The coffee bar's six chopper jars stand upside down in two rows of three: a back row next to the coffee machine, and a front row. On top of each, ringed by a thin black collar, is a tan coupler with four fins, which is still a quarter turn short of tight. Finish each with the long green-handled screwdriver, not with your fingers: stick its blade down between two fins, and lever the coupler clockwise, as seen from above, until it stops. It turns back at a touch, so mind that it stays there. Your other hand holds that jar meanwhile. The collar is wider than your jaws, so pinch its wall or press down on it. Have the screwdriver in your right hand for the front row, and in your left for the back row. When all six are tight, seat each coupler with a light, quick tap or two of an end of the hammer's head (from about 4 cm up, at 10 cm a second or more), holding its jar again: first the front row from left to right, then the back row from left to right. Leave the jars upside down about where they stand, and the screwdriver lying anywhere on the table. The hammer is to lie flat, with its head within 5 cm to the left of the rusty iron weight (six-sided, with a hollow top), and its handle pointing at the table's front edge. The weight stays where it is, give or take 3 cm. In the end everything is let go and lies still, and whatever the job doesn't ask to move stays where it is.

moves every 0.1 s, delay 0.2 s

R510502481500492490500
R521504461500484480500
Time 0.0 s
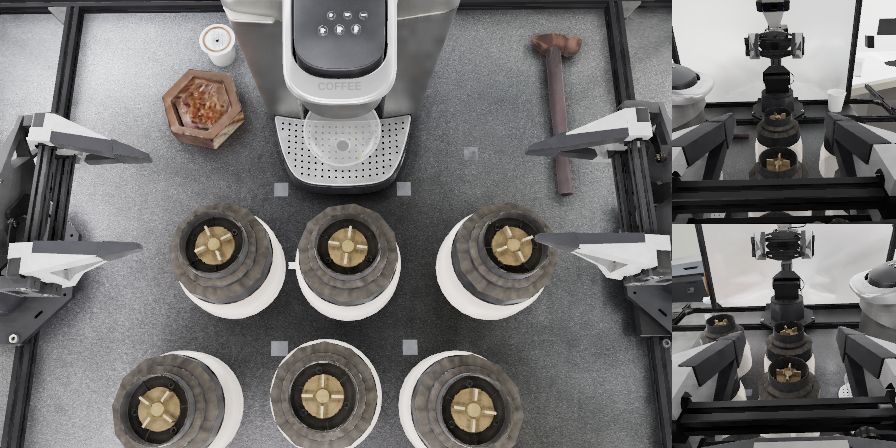C574 R538623292400496500500499600071 L457620290599488498498500400071

R526504450501479474500
R526503450503478472500
R526504454506479471500
R526504455508479472500
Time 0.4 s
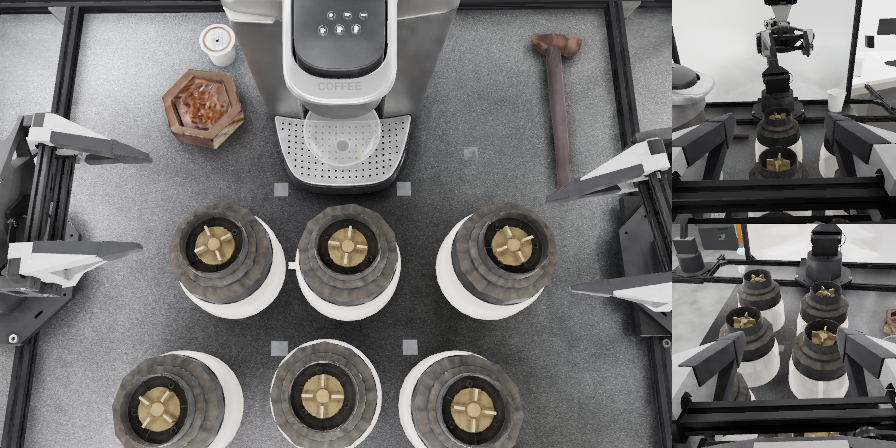C574 R545628277406526479478500598071 L457620290599488498498500400071

R524508457514477476500
R522510460518476480500
R517512468523476490479
R514513473525475498479
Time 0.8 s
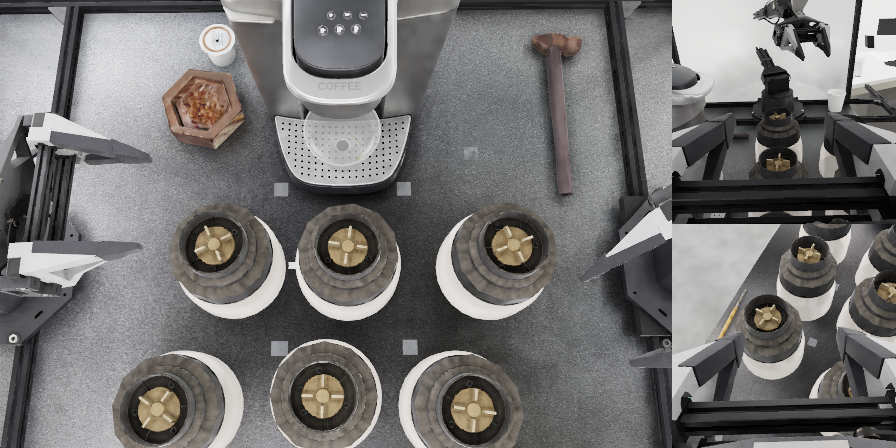C574 R554632262427557462452496587071 L457620290599488498498500400071

R511514477525475503488
R509514480525475505500
R509515481524474506500
R509515481524473506500
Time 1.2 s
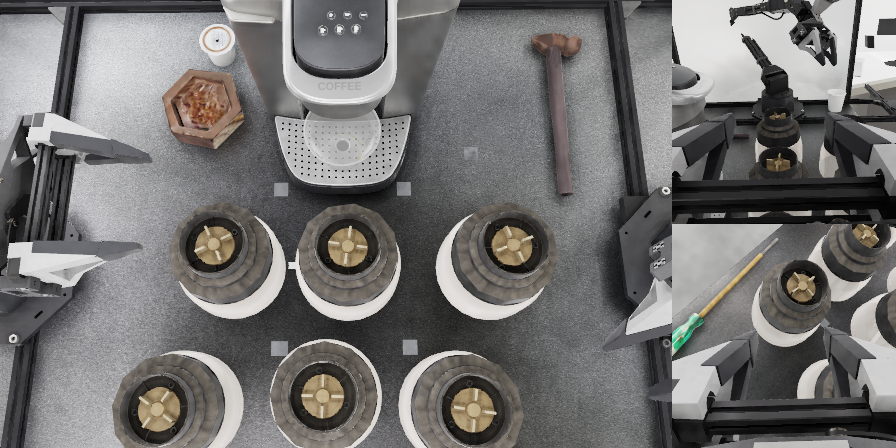C574 R559638255439569462430475567051 L457620290599488498498500400071

R509516481523473506500
R510517481523473506500
R510518480523473506500
R510518480523473505500
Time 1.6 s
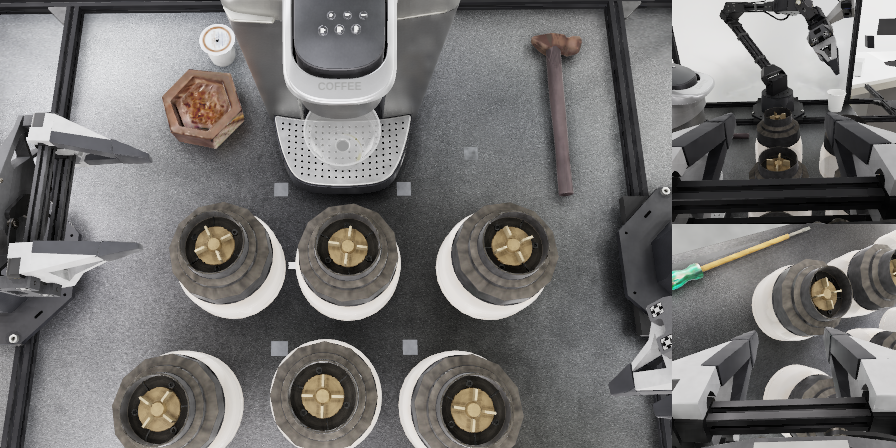C574 R562644248446576465416454529051 L457620290599488498498500400071

R510518481523472505500
R510517481522472505500
R510514480520472505500
R510514479520472505500
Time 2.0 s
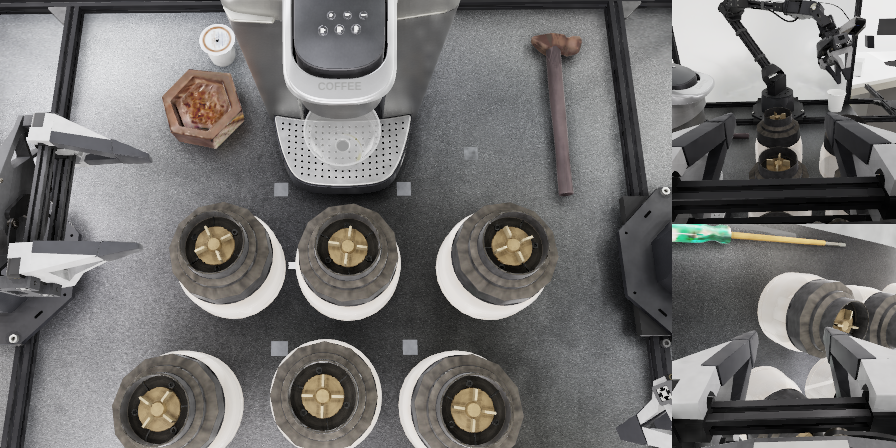C574 R567653241453584472419446477051 L457620290599488498498500400071

R509514479520471504500
R510514479520471504500
R509514479519472504500
R510514479519471504500
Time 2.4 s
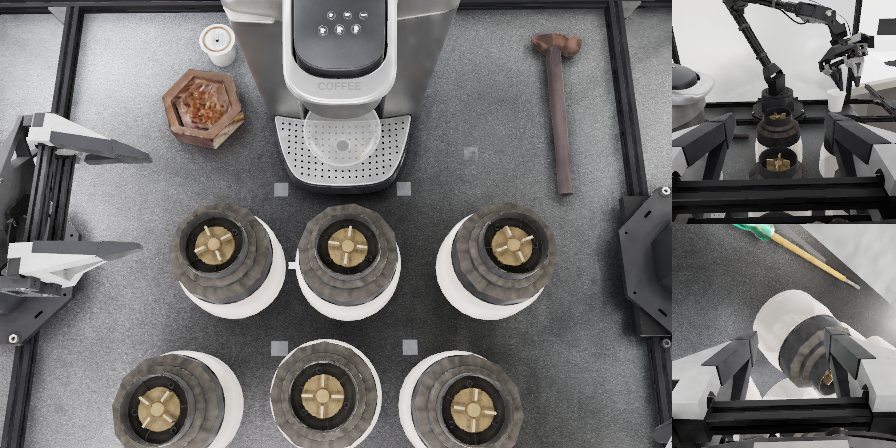C574 R570660235458588479438455436051 L457620290599488498498500400071

R510514479519471503500
R510514479519471502500
R510516479519471502500
R510516479519471502500
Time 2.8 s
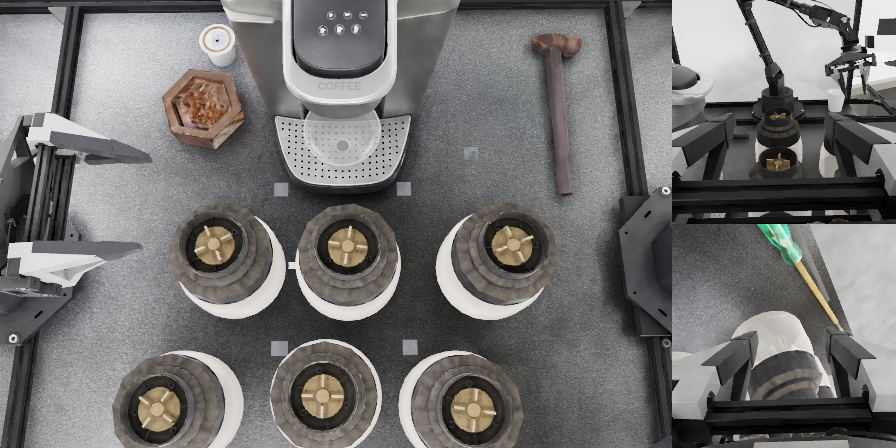C574 R574668228461591487469474409051 L457620290599488498498500400071

R509523480517473502500
R508530482515477501500
R505532488508486500500
R502531492503493500500
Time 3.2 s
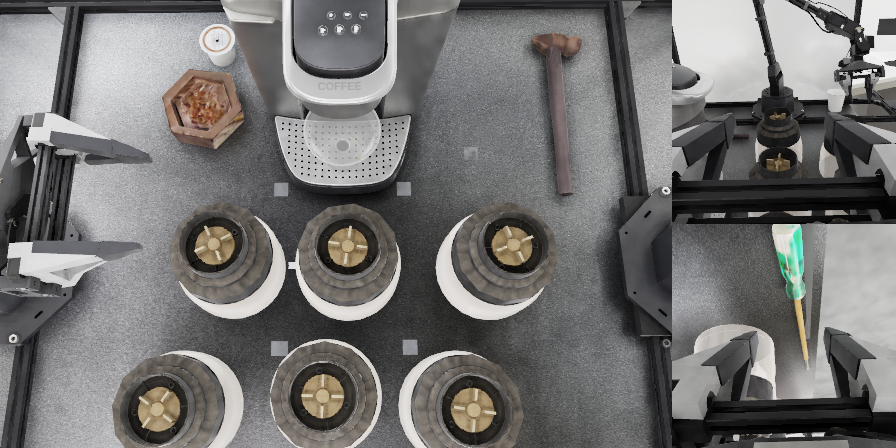C574 R577678222463593496502497400051 L457620290599488498498500400071

R501531497500497501500
R501532500
R501520501
R501508502
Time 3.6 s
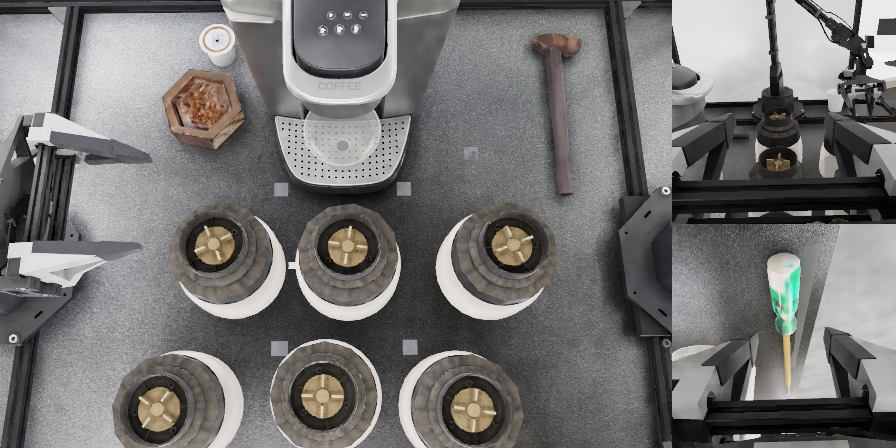C574 R577689220463593496508499400051 L457620290599488498498500400071

R501500502
R501498502
R501498502
R501498502
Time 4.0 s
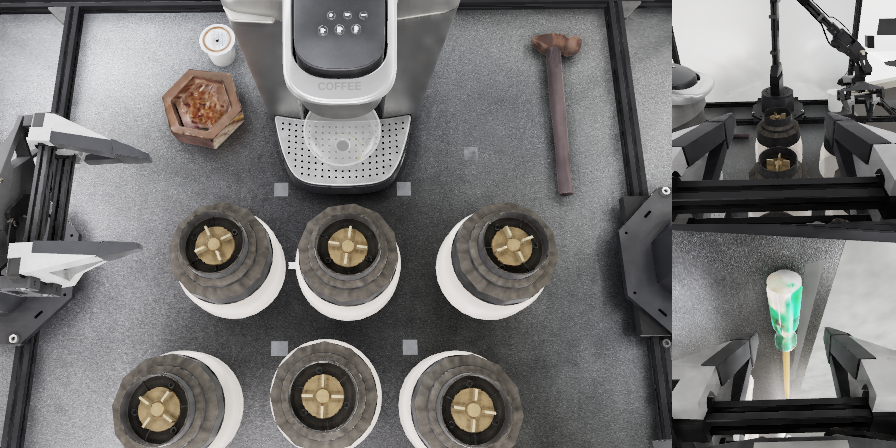C574 R577692220463593496509500400051 L457620290599488498498500400071

R501498501
R501498500
R500498500
R500498500
hold
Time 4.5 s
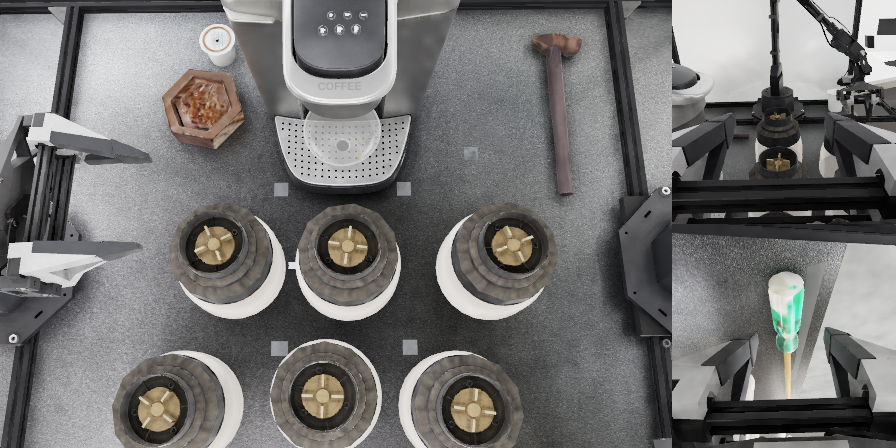C574 R578692220463593496509500400051 L457620290599488498498500400071

hold
hold
hold
R500507502
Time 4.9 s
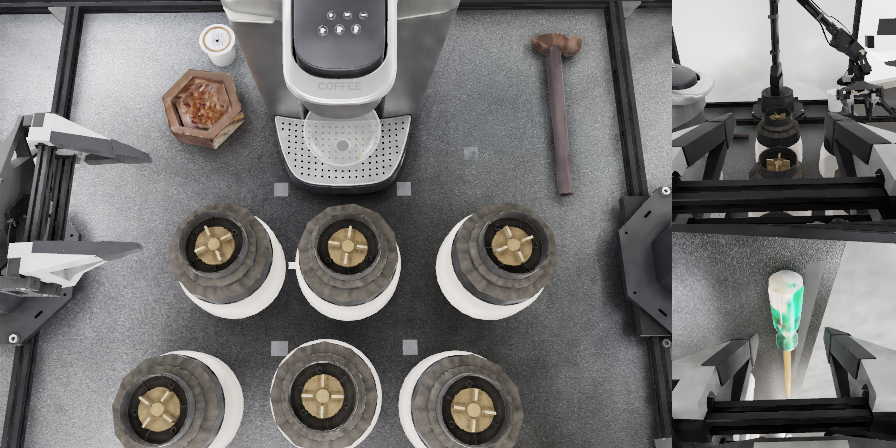C574 R578692220463593496509499400051 L457620290599488498498500400071

R501512503
R501512502501499499500
R501513502
R501513501
R500513501
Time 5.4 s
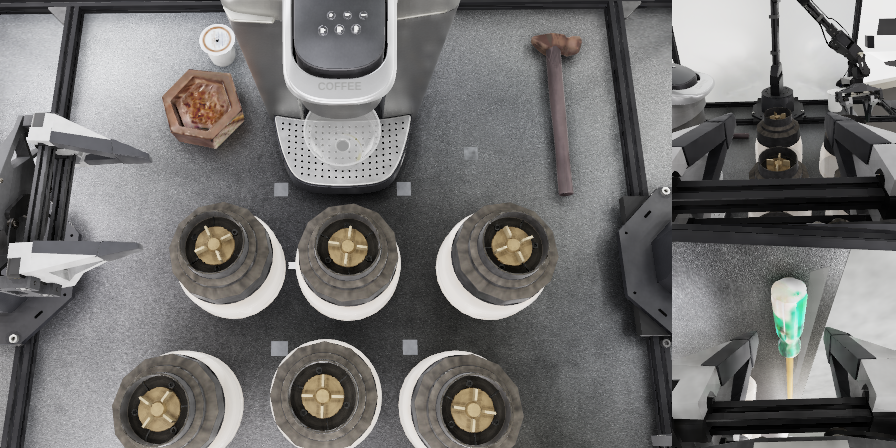C574 R578694221463593496509499400051 L457620290599488498498500400071

R500510501
R500510501
R500511502
R500511502
